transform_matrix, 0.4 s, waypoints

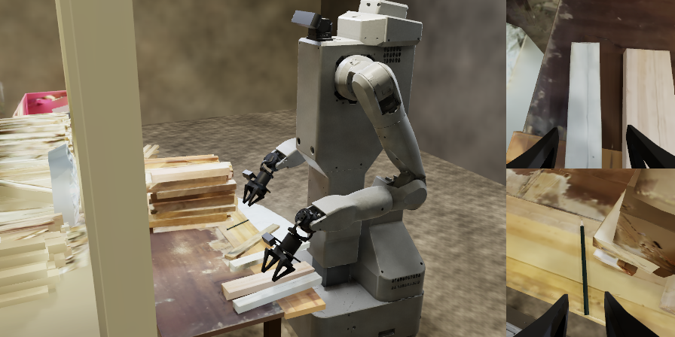R 298 -210 87, 67 29 -68, 40 -92 0, 29. L 413 349 87, 67 14 -73, 21 -98 1, 56. Camera 946 1710 979, -31 -89 -34, -94 33 0
right matrix: 0.622 0.401 0.672 0.298 0.273 -0.916 0.293 -0.210 0.733 0.001 -0.680 0.087; gripper: 0.029
left matrix: 0.709 0.211 0.673 0.413 0.161 -0.977 0.136 0.349 0.686 0.012 -0.727 0.087; gripper: 0.056

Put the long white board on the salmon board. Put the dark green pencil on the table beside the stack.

right matrix: 0.615 0.423 0.665 0.299 0.289 -0.906 0.309 -0.209 0.734 0.002 -0.679 0.081
left matrix: 0.720 0.219 0.659 0.410 0.166 -0.976 0.143 0.356 0.674 0.007 -0.739 0.081; gripper: 0.058
